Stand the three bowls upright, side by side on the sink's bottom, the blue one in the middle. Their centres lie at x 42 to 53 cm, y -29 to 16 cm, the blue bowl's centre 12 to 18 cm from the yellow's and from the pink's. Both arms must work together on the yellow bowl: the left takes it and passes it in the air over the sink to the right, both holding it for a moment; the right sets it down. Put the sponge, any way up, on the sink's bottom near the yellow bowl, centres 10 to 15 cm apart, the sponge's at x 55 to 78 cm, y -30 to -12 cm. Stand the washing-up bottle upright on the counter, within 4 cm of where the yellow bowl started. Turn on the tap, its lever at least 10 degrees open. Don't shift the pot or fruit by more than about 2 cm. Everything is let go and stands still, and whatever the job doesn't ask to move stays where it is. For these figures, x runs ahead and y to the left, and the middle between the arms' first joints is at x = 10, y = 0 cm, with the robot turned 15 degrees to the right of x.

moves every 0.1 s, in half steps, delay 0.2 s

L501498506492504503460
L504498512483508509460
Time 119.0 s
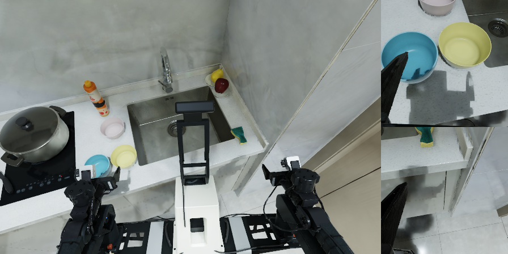C557 R586696329492550586599498511101 L419692322491542590599497511101

L506494525470514513460
L505496534460516517466
L505500546452520518479
L502508552444522517492
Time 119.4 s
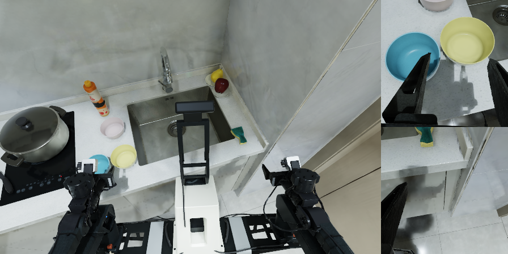C557 R586696329492550586599498511101 L420690325493552585600506505049

L501518559441526512500
L500526565438530508500
L479540568438524506500
L473550571439522500500
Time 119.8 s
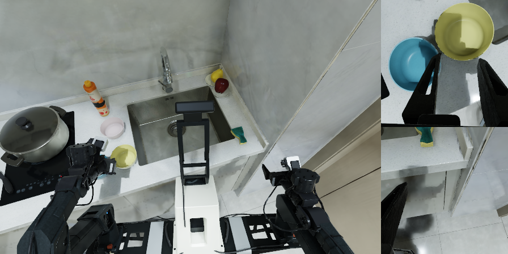C557 R586696329492550586599498511101 L422690334500577564597516481035

L473570569440524490500
L471582570440526481500
L465590558444522479500
L462594551449518476500
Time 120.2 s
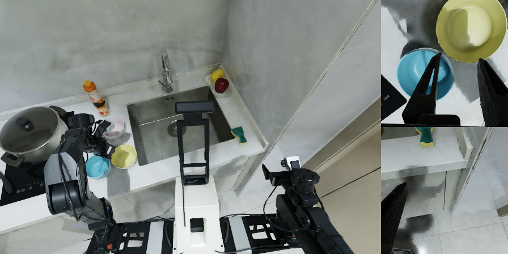C557 R586696329492550586599498511101 L418697347508594533590507458035

L467580536460510478500
L475564522471504484500
L489536510484502490500
L497518505493500495500
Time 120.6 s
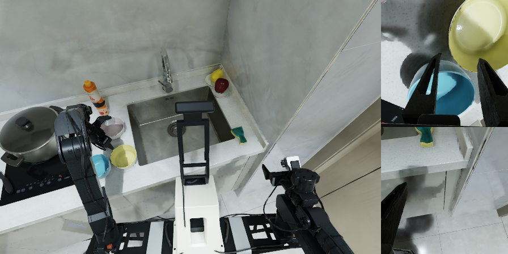C557 R586696329492550586599498511101 L412710355522597504584483448035

L500506500
hold
hold
L506518501
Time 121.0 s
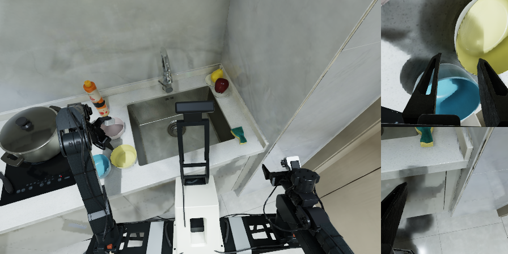C557 R586696329492550586599498511101 L411713356525597500583479449035

L511534502
L518550497
L521558494
L519554493
L517546493498502498500
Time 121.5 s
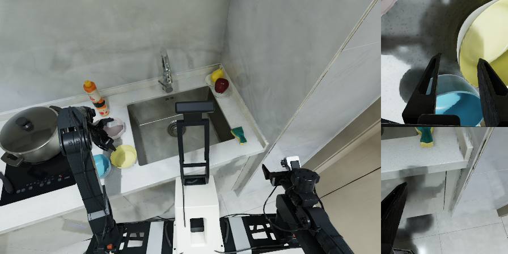C557 R586696329492550586599498511101 L412719357525597502583479449035

L509526494498502498465
L505512495498500498465
L502504498500500500480
L502504498
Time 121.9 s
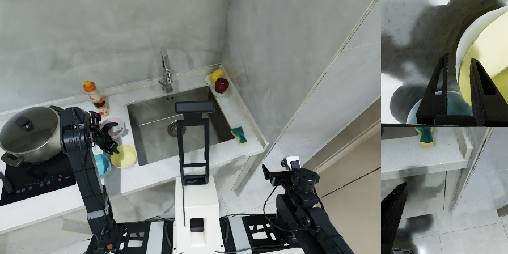C557 R586696329492550586599498511101 L415725357526597501583478448012

L502504498
L502502498
L502502498
L502502498
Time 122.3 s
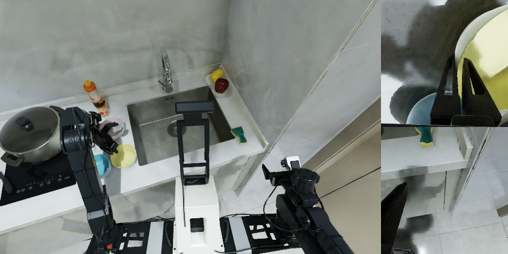C557 R586696329492550586599498511101 L415726357526597501583479448005

L502502498
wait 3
L502484498
L502468498
L509444507
L515426520
L520434523506500501496
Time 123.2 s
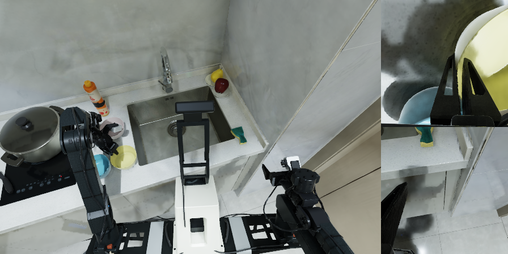C557 R586696329492550586599498511101 L416724355527596498583476449005

L520450521506502501496
L510470515
L504484510
L499490506
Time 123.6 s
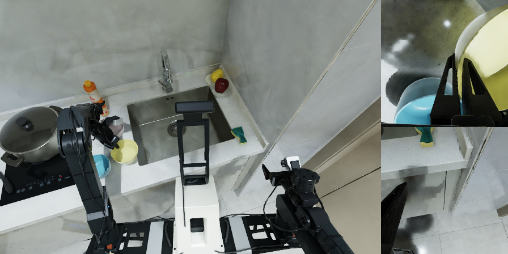C557 R586696329492550586599498511101 L419714357526596499583477449005

L499492504
L499492504
L499492504
L499492504
L498494502
hold
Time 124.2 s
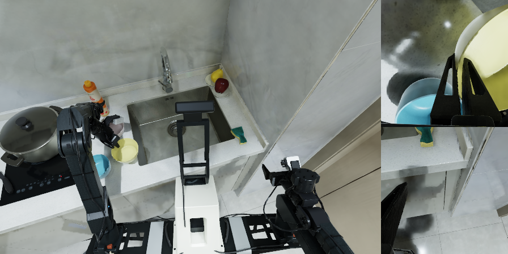C557 R586696329492550586599498511101 L420713358526597499582477448005

hold
hold
hold
R494484515494498503460
R491470530489498506460
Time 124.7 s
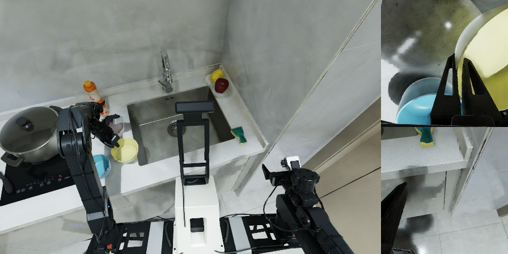C557 R586696329492550586599498511101 L420713358526597500582478448005

R481448556480496511460
R472436576472494515466
R458440600468490515479
R446452614466490514492
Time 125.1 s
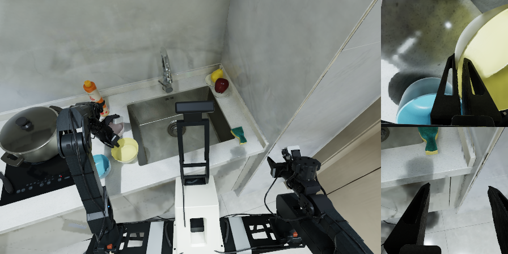C557 R584689336488556582599504512049 L420713358526597500582478448005

R439476621463494508500 L517500507502492500496
R408492618465484510500 L537502514504488499496
R384512610467480507500 L567500526508484499496
R390528605468488503500 L586500529508478499496
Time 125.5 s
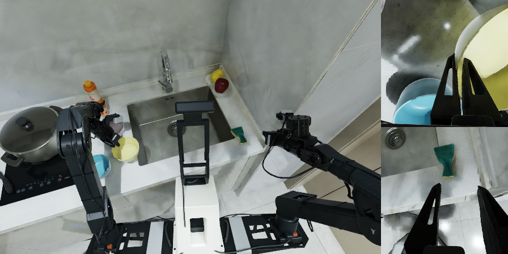C557 R575678357478569569598517515035 L421712360526597502585478452005

R380544584470486501500 L609500537512474498496
R376550575473488498500 L622500539514470498496
R370560558477488498500 L630500540513472496496
R367566544479488495500 L628502540512472496496
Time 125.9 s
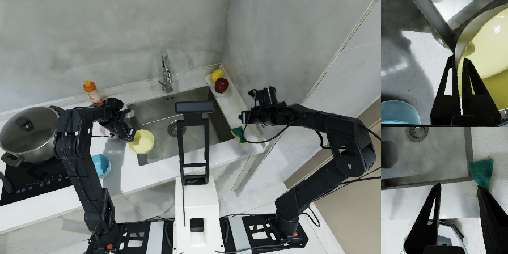C557 R554681376470579553595524519035 L437712367523596514594482471005

R366574524479486495500 L628508540510472496496
R364576514481486495500 L630508542510472496496
R379574502485488494500 L617510536508476499496
R390568496487490494500 L604512530508480499496
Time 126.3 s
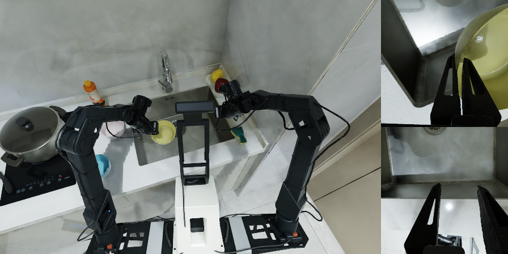C557 R529691384467585540594525523035 L460711376518594528598482495005

R420552493489492496500 L579514522504486499496
R442538495493494497500 L559512515502492500496
R471522497495496497500 L532510507
R488506498 L514508500
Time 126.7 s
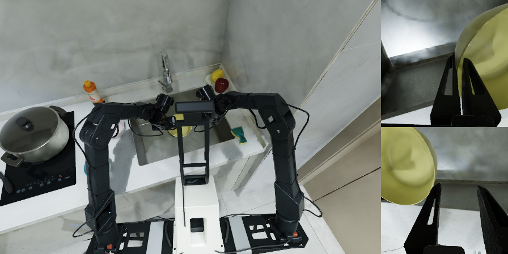C557 R511703384468589532593524527035 L477712382514592536598481509005

L504504497
hold
hold
hold
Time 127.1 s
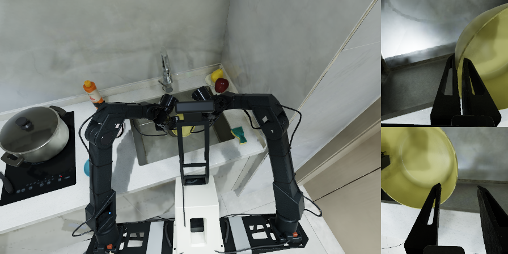C557 R508704383468590530593524528035 L480713383514592536598481510005

hold
R497514505
R491526510
R488538514
R486550512
R488546512
R489538510
R495524507500500500465
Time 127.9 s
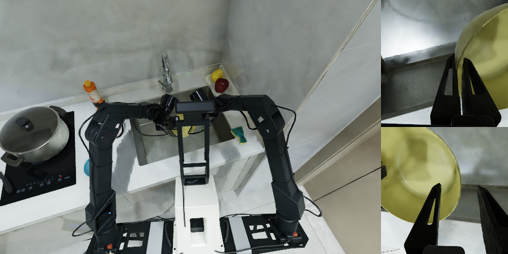C557 R506710386468590531593524527035 L480713383514592536598481510005

R497510505500500500465
R500504502500500500480
R500502500500500500495
hold
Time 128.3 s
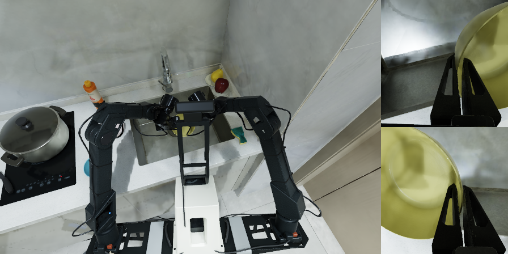C557 R505714387469590531594524526005 L480713382514592536598481509005

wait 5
L500500500500500500524
L500500500500500500524
L500500500500500500517
hold
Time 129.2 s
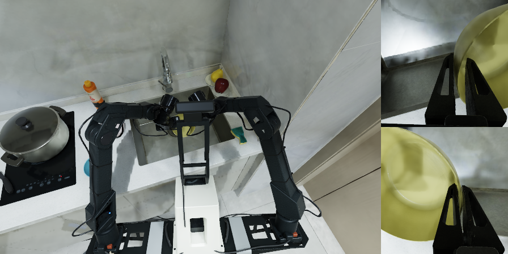C557 R505714387468590531593524526005 L480712382514592536598481509018

hold
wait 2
L497480492
L493462485
L469446485498498502506
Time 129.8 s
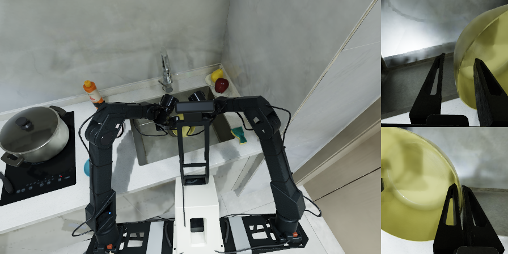C557 R505714387468590530593524526004 L480712382514592536598482510027

L444438491497498507506
R511516502498498500497 L404468510492496513500
R523532506496498499497 L377500526487494518500
R545562515491500493497 L361520531483492523500
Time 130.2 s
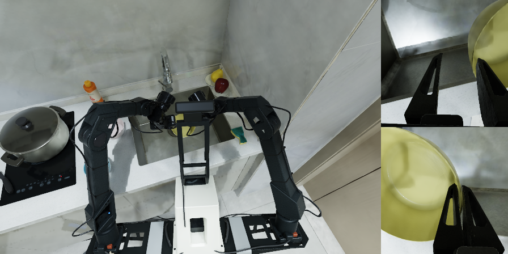C557 R505715387468590530593524527004 L472705379509594532599487510032

R556580519489500494497 L365526528483494523500
R568602521486500490497 L367528528483494523500
R574616518484498488497 L367528528483494523500
R570622519482498489497 L383528525483494521500
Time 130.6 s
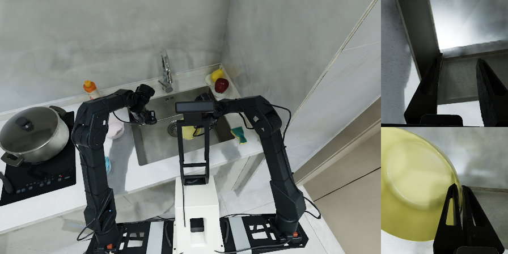C557 R513726390469592524593524527004 L446708384493597522599504513033

R568626517482498491497 L396526523485494519500
R547632513489500492497 L428524516490498512500
R530634507493500495497 L447520511491498510500
R512618500 L477512506495498505500
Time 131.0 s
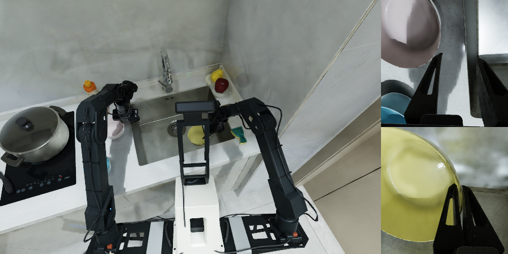C557 R526748393475596514594520527004 L423712389479597512597520514033

R508602497 L495506505
R504574497
R502552502
R499538504
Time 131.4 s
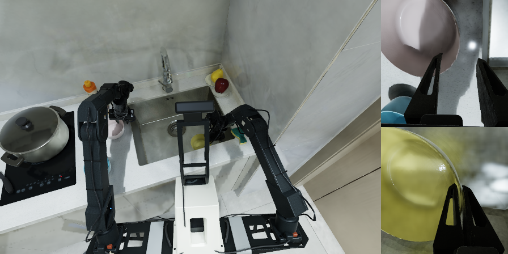C557 R529770393477597510594520528004 L419714390476597509596523514033

R499534504
R500520502
R500508502
hold
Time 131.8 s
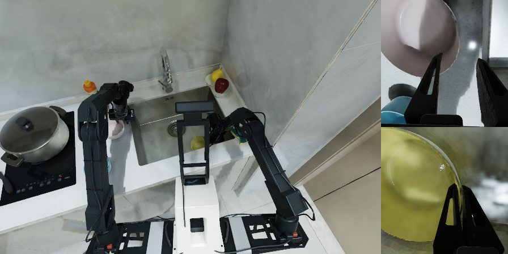C557 R529776393476597511594520527004 L419714390476597509596523514033

hold
R499500504
R499500504
hold
hold
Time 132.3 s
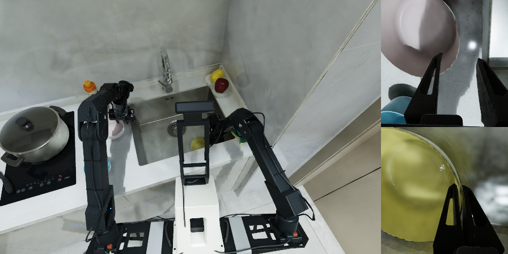C557 R529777393476597511594520527004 L419714390476597509596523514033

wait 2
L498516502
L499534504
L494550503
L494560499
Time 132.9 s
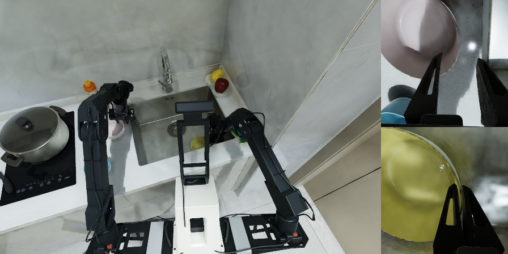C557 R529777394476597511594520527004 L418715391476596510596523515033

L492552499
L494544499
L496526499498500498467
L499512496498502498467
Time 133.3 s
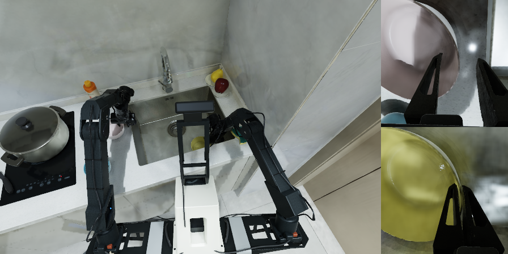C557 R529777394476596511594520527004 L417724392475596510596523515033

L500504498500502500482
hold
hold
hold
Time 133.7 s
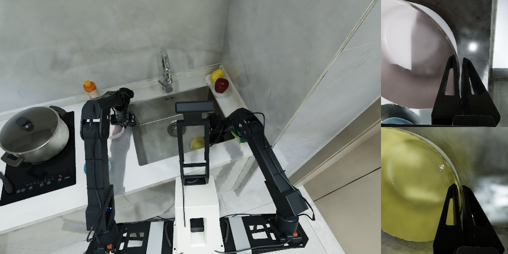C557 R529777394476596511594520527004 L416726392476597509596523515004

hold
hold
hold
hold
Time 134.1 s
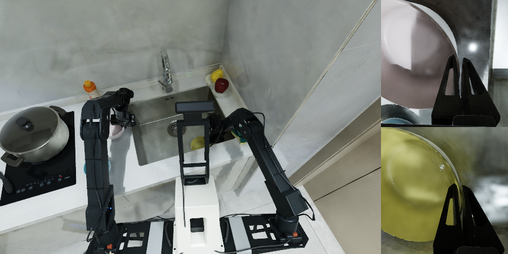C557 R529777394476596511594520527004 L416726392476597510596523514004

L502484500
L502466500
L512444496
L520428499
L526434498
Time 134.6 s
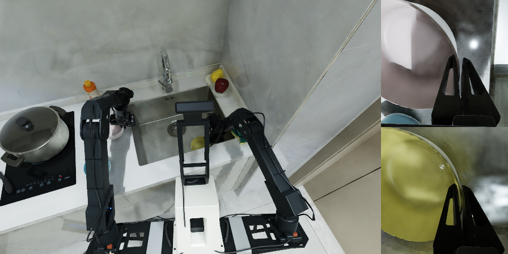C557 R529777394476596511594520527004 L417724390476597507596523514004

L522450498
L512472498
L504486501
L498492502
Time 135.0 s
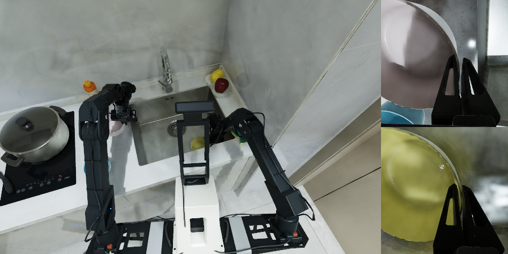C557 R529777394476596511594520527004 L421714389477597508597522513004

L498492502
L498494502
L498494502
L500494502
L500496500
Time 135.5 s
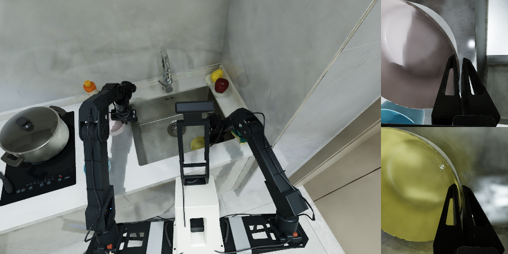C557 R529777394476596511594520527004 L421714389477597509597522514004

hold
hold
hold
hold
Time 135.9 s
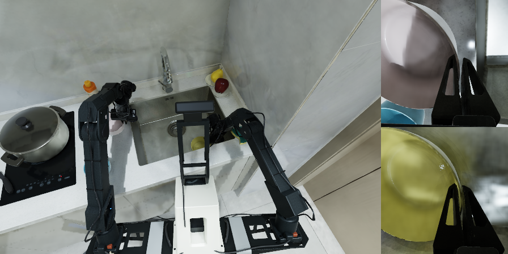C557 R529777394476596511594520527004 L421713389476597509596522514004

hold
R500500500500500500524 L519504493
R500500500500500500524 L540506485
R498480498500500500517 L575512474498500498497
R495462497 L596516466498498498497
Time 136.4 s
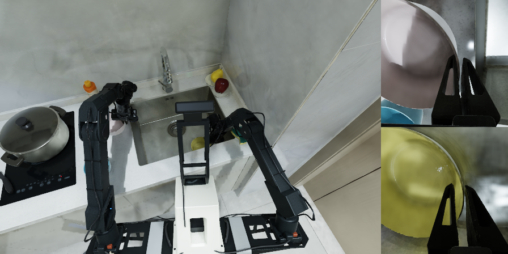C557 R529777394476596511594520527017 L423713389476597509596523515004

R494428499 L617524457498500498497
R494402501 L626532453
R495376505506502499506 L628550451496502499497
R497362505508502499506 L624564451496500499497
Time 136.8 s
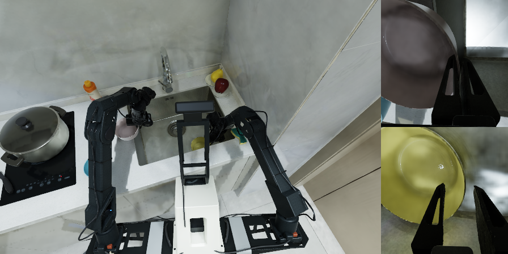C557 R529770393476597510594520528027 L442715383476597510596522520004

R496356503514500500500 L596594458494500501497
R497354505520498501500 L573618466494500503497
R504356499522498500500 L535640478495498505497
R512358498524498498500 L512650484494500503497
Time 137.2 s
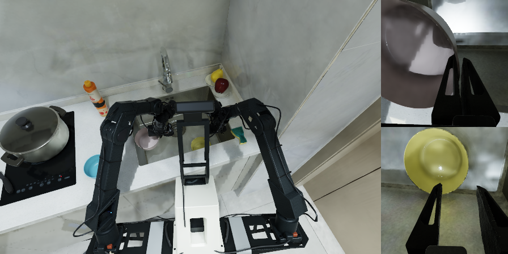C557 R528745394478596517594516529033 L464727376478597510596520522003

R544374487526498498540 L498652486492500503497
R569388477528498497540 L492652487492500503497
R602422467526500498537 L496632487494500503497
R617448463526500498519 L495616485494500503497
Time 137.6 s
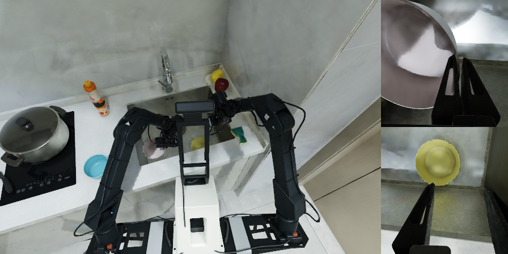C557 R533722393479593532594510534057 L467753375477597510595520524003

R616474463520502497507 L497586484494502501497
R599486463516502497500 L496562490
R565502477512502498500 L497546494
R540518483 L497540494
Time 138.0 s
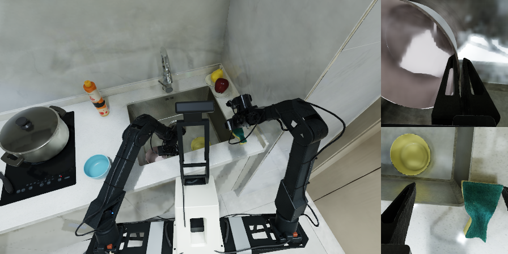C557 R553713387480586546593502536084 L467772374476597508595522523003

R515516490 L500526498
R507508493 L500514498
R502504498 L500506500
hold
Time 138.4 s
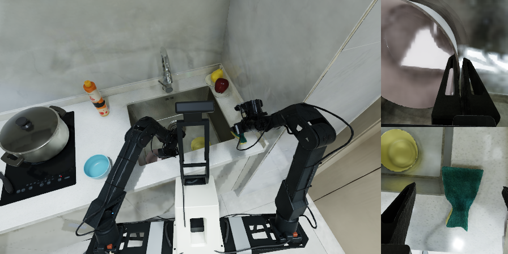C557 R560714384481585550594500535084 L466777373475597507595523523003

R502502498
hold
hold
hold
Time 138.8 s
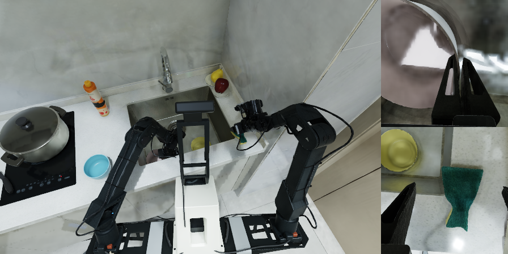C557 R560715385481585550594500535084 L466778373476597507595522522003

hold
L500500500500500500525
L500500500500500500525
L500500500500500500517
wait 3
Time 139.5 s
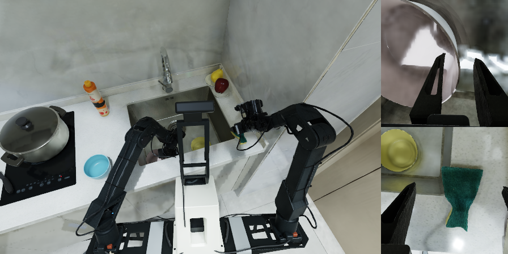C557 R560715385481585550594500535084 L466778373476597507595522522027

hold
L504480499
L510462496
L512426498
L516400499
L511372504504504497507
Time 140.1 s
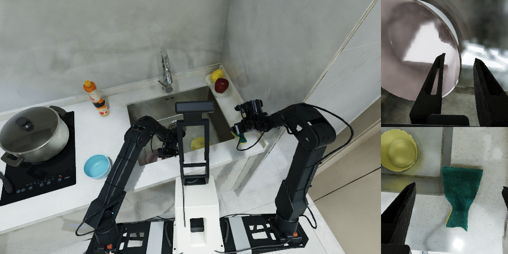C557 R560715385481585550594500535084 L467774373476597506595522523027

L503358506504506497507
L501350508503514493500
L501350508503520491500
L495350507504524489500
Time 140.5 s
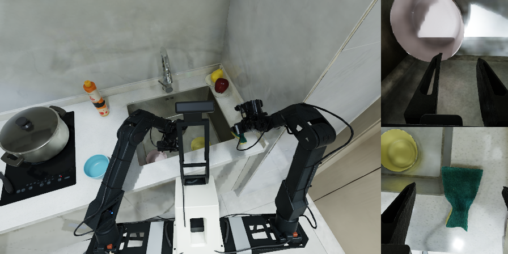C557 R560715385481585550594500535084 L468752372476597506596522518033

L490352504502528486500
L458370491502530486500
L428386481504532485500
L393412467502530486500
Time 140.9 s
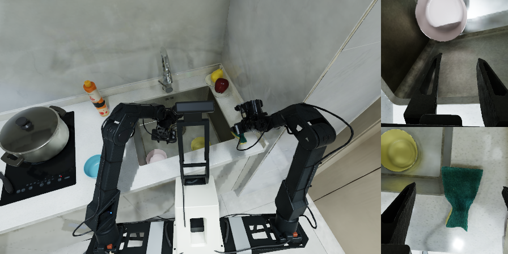C557 R560715385481585550594500535084 L467726372484598508599516498033

L376432463502526486500
L366452459502522489500
L365466457503520491500
L367476455503518491500
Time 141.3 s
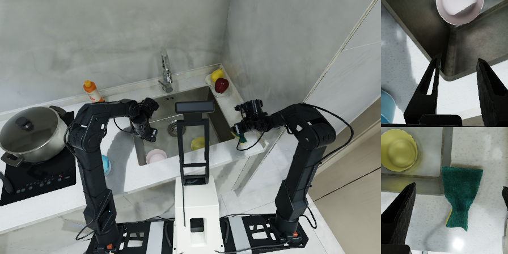C557 R560715385481585550594500535084 L448713365497600508596505472033

L367482455503518491500
L367486453501518494500
L367488453499516496500
L368492451497516496500
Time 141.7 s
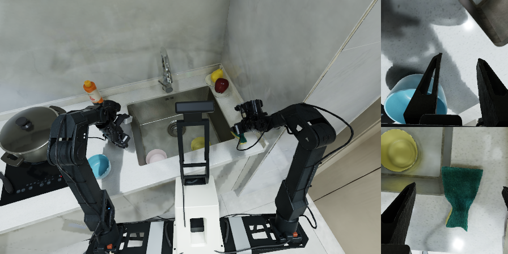C557 R560715385481585550594500535084 L423710358507599509588498452033

L368496451495514495500
L382502459493510495500
L397510462493508495500
L433524474495504495500
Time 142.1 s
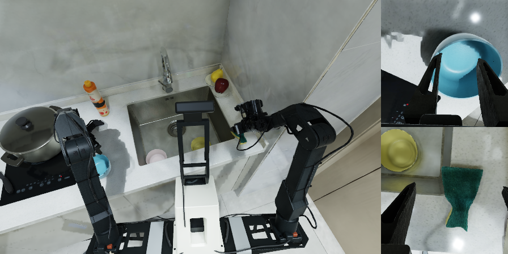C557 R560715385481585550594500535084 L399707349512599507577495437033

L463534484493498495500
L489524492495500495500
L497512496
L500504498
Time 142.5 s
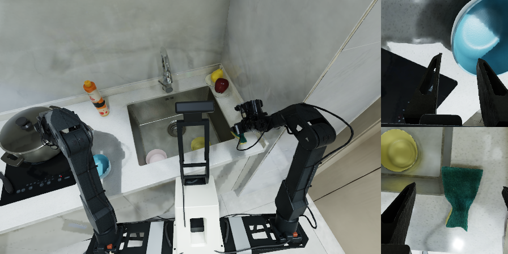C557 R560715385481585550594500535084 L387710344515599504574491434033

hold
hold
R506520497500502500500 L505516503
R512540496 L505534507
R511560492498504498500 L511550504
